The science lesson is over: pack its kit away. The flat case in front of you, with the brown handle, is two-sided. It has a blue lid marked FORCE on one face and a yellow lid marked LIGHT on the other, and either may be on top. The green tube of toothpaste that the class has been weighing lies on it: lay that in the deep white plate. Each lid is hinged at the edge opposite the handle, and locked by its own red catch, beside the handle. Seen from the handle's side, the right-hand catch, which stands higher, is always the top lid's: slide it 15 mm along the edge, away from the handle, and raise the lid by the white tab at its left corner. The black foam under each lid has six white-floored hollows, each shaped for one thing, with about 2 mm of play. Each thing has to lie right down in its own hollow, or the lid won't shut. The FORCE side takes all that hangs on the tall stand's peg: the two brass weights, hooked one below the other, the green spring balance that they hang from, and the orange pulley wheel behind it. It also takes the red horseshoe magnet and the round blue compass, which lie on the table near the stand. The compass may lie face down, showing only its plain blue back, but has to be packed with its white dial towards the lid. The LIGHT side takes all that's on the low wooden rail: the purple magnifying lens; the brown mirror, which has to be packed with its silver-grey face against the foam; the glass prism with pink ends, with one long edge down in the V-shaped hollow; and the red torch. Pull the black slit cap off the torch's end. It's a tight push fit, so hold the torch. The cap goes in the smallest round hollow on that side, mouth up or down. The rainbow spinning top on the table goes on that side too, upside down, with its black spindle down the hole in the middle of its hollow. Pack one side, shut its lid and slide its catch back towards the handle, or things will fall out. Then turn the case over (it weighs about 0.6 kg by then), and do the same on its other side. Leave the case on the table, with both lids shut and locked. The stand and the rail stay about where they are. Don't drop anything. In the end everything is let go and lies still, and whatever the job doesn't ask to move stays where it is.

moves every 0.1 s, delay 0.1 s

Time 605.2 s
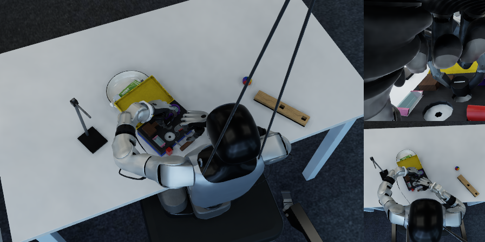C559 R500794417453569445413473540027e575785406 L486805437533587463565507575022e457765387

L499505498
L500504498
L502504497
L503503496
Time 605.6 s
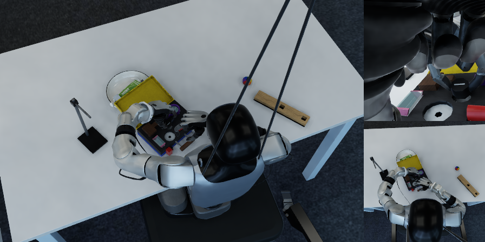C559 R500794417453569445413473540027e575785406 L486806437533587463565507575022e457765387

L504502496
L502501497
L502501498
L502501498
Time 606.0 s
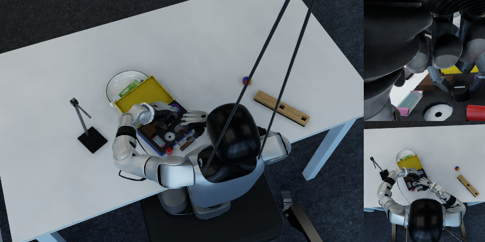C559 R500794417453569445413473540027e575785406 L487807436533587463565507576022e457766387

L501502498
L501502498
L501502498
L501501498
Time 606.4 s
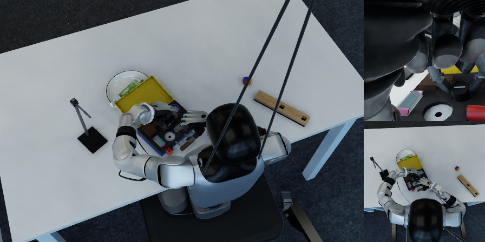C559 R500794417453569445413473540027e575785406 L487807436533587463565507576022e457766386

L501501498
L501501498
L501501498
L501501498498498496490
L500502498496496493490
L500502499494494491490
L500502499493494490490
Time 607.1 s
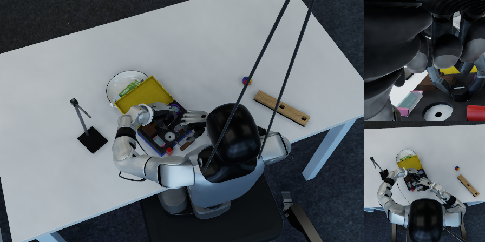C559 R500794417453569445413473540027e575785406 L487807436539584463562506578022e457767386

L499503499493494490490
L499503498493494490490
L498503498494494491490
L499502499494494491490
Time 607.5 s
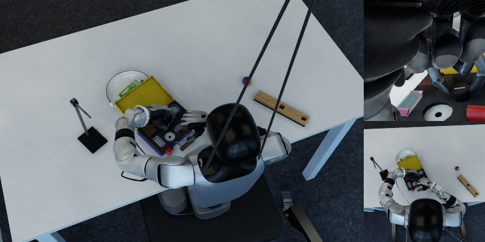C559 R500794417453569445413473540027e575785406 L487807436551576461556504582022e458768387

L499502499495497494490
L499501499497499497490
L499501498
hold
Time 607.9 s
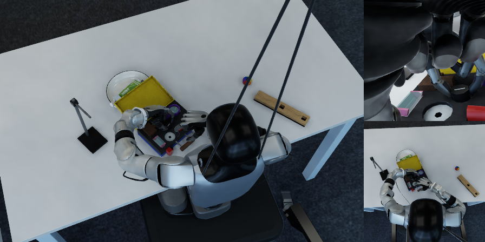C559 R500794417453569445413473540027e575785406 L487808436558571460553504585022e459769388

hold
hold
L500499499499500501519
L500498500499500501519
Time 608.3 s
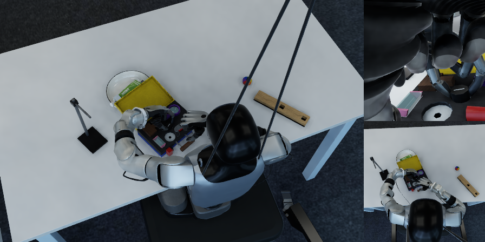C559 R500794417453569445413473540027e575785406 L487808436558571459554504584022e459769387

L500498501500500501515
L499499503
L498499503
L498499503
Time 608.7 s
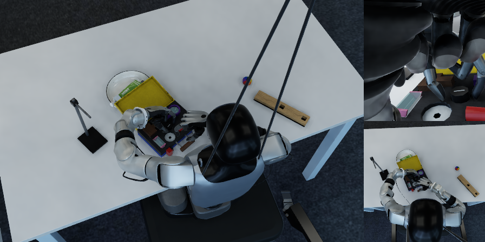C559 R500794417453569445413473540027e575785406 L487808435557570457555506583034e459769387

L497499503
L498499503
L499499502
hold
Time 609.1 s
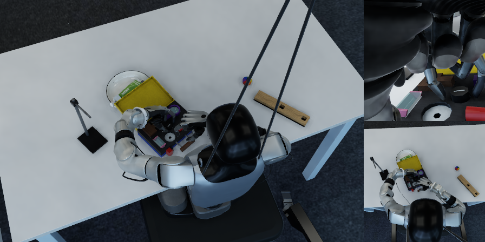C559 R500794417453569445413473540027e575785406 L487808435557571458554506584034e459769387

hold
hold
R510501511500505499526 L500496501
R520502522499510497526 L500493501
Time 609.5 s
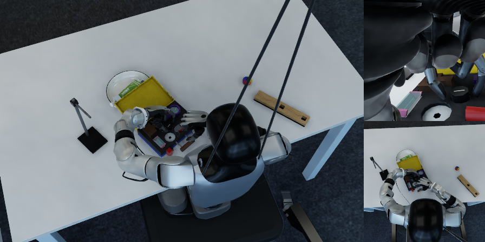C559 R500794418453569445413473541033e576785405 L487807436557571459554506584034e459769387

R526502528499513497514 L500491501
R526501529499514497500 L501489501
R527501530499514496500 L501487501
R526500530499514497500 L501486501
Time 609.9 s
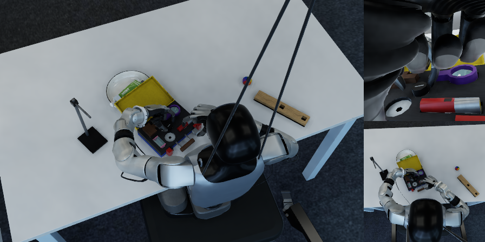C559 R509796427449571451418478553050e581783404 L486805435556571458554507584034e458768386

R527502530498514496500 L503483500501499497500
R529504532498515496500 L505480499502498497500
R528503532498515496500 L506479498502498496500
R529503532498515496500 L507481499505497494500
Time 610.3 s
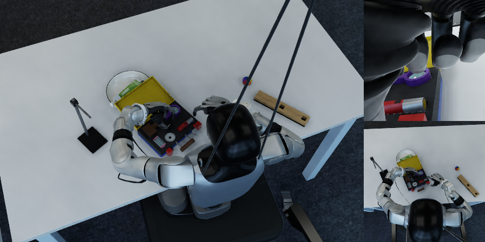C559 R518796436445572459427482566050e586780403 L487800435558571460553505584034e456766384

R529503532499515495500 L508482500507495491500
R530504532499515495500 L507482501508494490500
R530504532498515495500 L507481502509494489500
R531503533498516495500 L507481503510494488500
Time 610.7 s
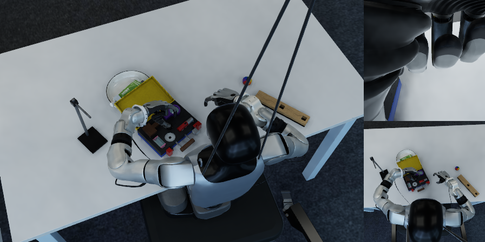C559 R527798446442575467438487577050e588778404 L489795434565568467549495587034e454766379

R530503533499515496500 L506482503511493488500
R531502533499515496500 L506481503511493488519
R532502534499516495500 L505481503511493488519
R531501533500515495500 L505481503510493488510
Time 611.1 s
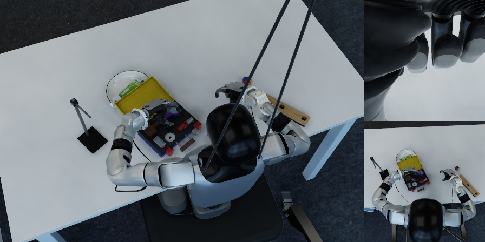C559 R537799456442577474451492587050e589776405 L492790435576562480541479589046e453767375

R532502533499516495500 L505482502510493488500
R533502534499516495500 L505481502511493488500
R532501533499516495500 L504482502511493489500
R533502533499516495500 L504482502511493489500
